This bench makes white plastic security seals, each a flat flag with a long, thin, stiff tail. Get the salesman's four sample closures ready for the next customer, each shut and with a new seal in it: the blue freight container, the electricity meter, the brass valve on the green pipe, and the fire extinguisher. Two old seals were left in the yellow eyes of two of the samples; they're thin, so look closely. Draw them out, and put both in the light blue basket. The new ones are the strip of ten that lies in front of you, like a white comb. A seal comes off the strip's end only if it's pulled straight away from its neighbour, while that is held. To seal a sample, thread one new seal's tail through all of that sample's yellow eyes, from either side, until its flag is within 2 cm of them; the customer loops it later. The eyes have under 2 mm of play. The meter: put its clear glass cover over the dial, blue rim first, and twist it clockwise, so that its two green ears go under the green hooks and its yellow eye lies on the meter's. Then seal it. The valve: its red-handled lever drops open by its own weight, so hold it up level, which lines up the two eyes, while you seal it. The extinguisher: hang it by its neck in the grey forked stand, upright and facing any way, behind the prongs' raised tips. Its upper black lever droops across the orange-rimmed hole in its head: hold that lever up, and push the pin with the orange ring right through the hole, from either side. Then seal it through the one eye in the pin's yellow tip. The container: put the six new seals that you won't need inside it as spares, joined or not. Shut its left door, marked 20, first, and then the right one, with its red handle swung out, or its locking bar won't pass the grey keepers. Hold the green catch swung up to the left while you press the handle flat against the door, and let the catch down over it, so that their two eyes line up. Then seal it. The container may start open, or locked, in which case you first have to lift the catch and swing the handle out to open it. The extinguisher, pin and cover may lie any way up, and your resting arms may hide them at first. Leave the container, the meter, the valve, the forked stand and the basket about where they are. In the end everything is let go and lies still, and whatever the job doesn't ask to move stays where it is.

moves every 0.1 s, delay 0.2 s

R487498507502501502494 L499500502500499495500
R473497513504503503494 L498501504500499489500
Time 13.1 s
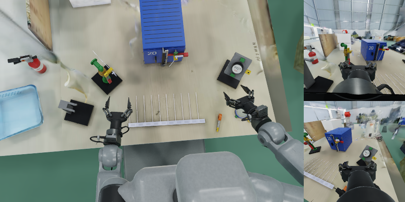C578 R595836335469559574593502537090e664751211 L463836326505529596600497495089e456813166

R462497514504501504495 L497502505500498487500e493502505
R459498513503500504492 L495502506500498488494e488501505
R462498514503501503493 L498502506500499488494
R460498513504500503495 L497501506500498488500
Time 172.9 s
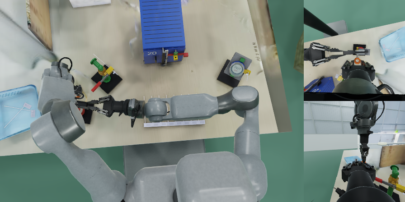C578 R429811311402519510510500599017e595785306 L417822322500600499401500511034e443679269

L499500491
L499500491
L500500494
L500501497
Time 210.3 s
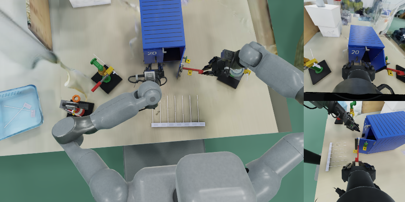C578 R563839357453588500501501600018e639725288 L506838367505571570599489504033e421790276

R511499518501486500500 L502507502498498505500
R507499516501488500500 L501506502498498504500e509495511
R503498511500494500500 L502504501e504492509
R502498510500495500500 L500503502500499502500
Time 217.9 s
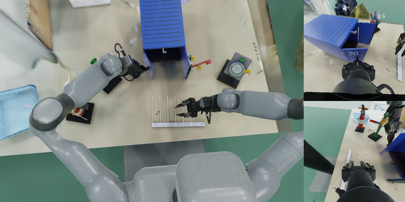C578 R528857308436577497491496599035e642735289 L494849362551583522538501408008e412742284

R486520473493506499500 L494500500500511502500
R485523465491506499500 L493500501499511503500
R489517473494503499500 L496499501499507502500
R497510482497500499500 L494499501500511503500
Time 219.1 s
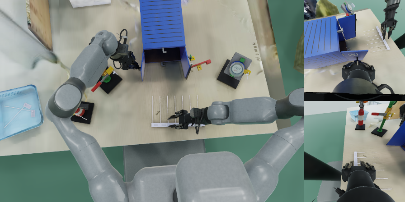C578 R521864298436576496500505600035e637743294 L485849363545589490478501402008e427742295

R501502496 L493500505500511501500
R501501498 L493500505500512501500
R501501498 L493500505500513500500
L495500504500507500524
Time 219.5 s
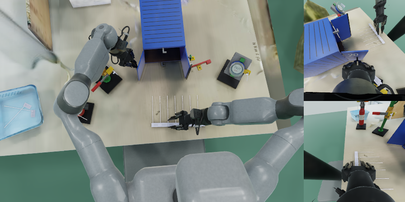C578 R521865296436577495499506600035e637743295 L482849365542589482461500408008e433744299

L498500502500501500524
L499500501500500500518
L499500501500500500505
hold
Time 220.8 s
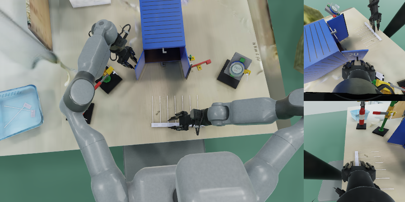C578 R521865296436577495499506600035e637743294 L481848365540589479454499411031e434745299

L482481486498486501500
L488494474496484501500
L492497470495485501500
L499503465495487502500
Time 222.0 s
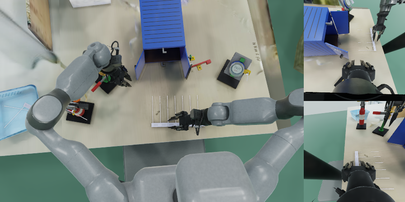C578 R521865296436577495499506600035e637743294 L477846339540590486499485401031e412734283

L516512467499498501500e487510488
L518513468501499500500
L519512467502500500500
L518512467502501501500
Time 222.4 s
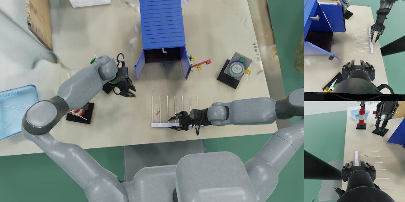C578 R521865296436577495499506600035e637743294 L484851328539591487503485401031e408736279

L519512466503502500500
L519512467503502500500
L517513466503502500500
L518512467503502500500
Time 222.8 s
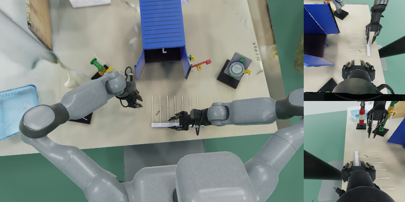C578 R521865296436577495499506600035e637743294 L491856316539592492503490401031e406739277

L516511468
L510507478501501500500e504497504
L508506482501501500505e505494505
L507505484501501501505
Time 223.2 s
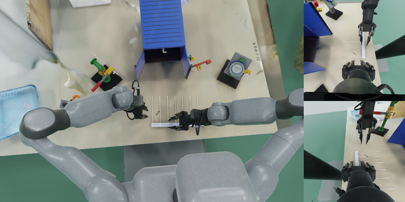C578 R521865296436577495499506600035e637743294 L497860305538592495501494400032e405741277

L507505483
L506505486
L505504488e506494506
L504503490e507490507
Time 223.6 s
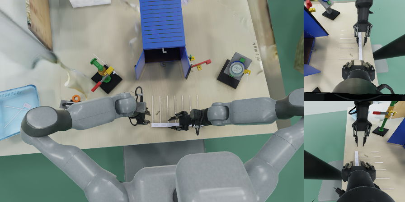C578 R521865296436577495499506600035e637743294 L500862301538592495501494400035e407740278

L502502492
L502502493
L503502493
L503502492e507491507
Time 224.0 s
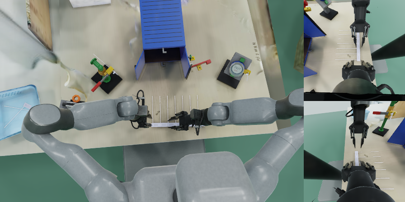C578 R521865296436577495499506600035e637743294 L501863298538592495501494400035e409738280

L502501495e507490506
L499500498
hold
hold
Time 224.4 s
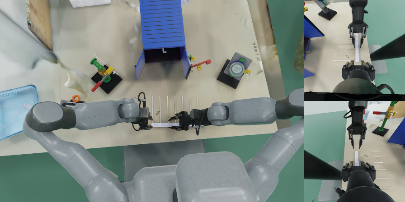C578 R521865296436577495499506600035e636744295 L502864296538592494501494400035e411738282

hold
R492509500 L505510500
R484518500 L509521500
R482519498 L509523499
R485515497 L507518500
R491508498 L505510501e512499510
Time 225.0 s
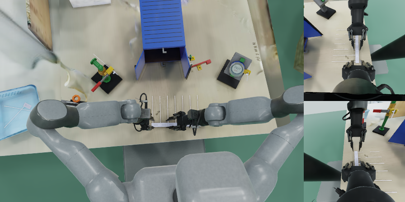C578 R517871296436577495499506600035e632747298 L505870296538592495500494400035e414740285

R495504499 L503505500e511494509
R497501501499500500465 L498503501501500501465
R498500501500500500465 L498502501501499500465
R498499502500500501475 L500500500500500500476
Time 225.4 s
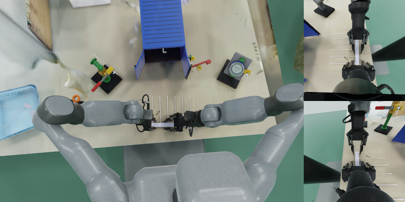C578 R515873295436577494499506600025e630749300 L506872296538592495501494400025e417741288

R498499500500500501481 L500500499500500500482
R499499501500500500481 L500500500500500500482
R499499501500500500481 L500500500500500500482
L496500500
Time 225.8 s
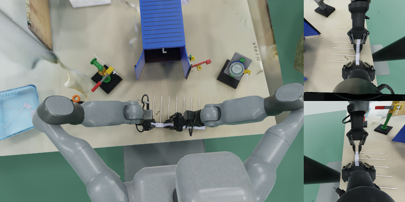C578 R515873295436577495499506600020e630750300 L506872296538592495501495400019e416741288

L492500500
L489500500
L487501499e499491498
L483499499e496489495
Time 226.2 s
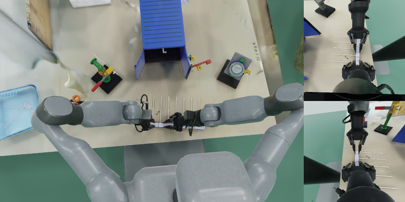C578 R515873295436577495499506600020e629749300 L504872296538592495501495400019e415740286

L478498500
R499500500500500500515 L476500500
R499500500500500500515 L477502500
R501498500500500500513 L485502500
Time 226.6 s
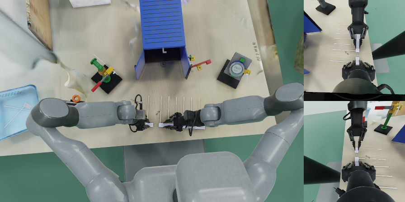C578 R515873295436577494499506600025e630749300 L495872295538592495501495400019e412737283

R502497501500500500505 L492501501
R511486501 L497500501500500500516
R519479501 L498500501500500500516
R520477504 L499500501500500500514
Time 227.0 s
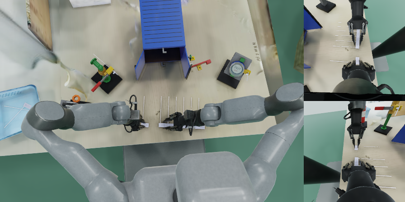C578 R516871295436577494499507600033e631747299 L492872295538592495501494400020e411736282

R511487504 L498499501500500500505
R504495502 L497497502
L495491502
L494487501
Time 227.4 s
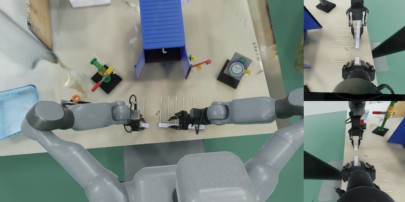C578 R521865296436577494499507600033e636743295 L492871296538592495501494400034e410735280

L494487501
L495490500
L496492500
L496493500
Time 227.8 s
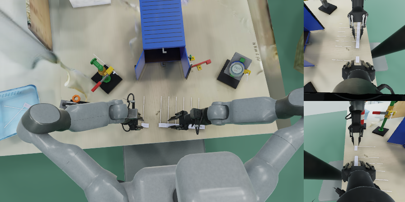C578 R521865296436577494499507600033e637743295 L490867296538592495501494400034e408732278

L496493500
L496493500
L496493500
L497496500
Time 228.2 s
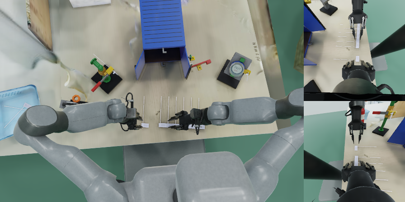C578 R521865296436577494499506600033e637743295 L489864296538592495501494400034e407730276

L498499500
hold
hold
hold
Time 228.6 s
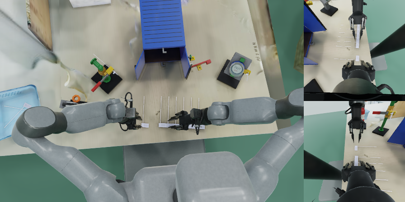C578 R521865296436577494499506600033e638743293 L488863296538592495501494400034e406729274

hold
R514500499500501501500 L497494514505498499495
R528500498500501502500 L494488528509496498495
R534501499500502502500 L493486531510496497500
R535500500500503502500 L493487531511496497493
R536500499500503502500 L492487532511495497493e485505479
R534500500500503502500 L494487530510496497495e486507481
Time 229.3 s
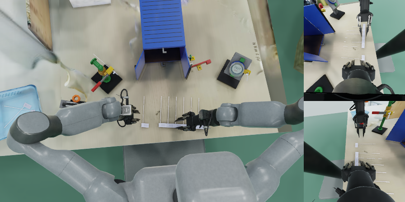C578 R533865295434575495499506600033e646741285 L485859308541591510506508401028e402728269

R534500501500503502500 L494486531510496496492
R536500502500503502500 L493486533511495496493
R535500502500503502500 L492487533511495497495
R535500502501503502500 L493486533511496497493
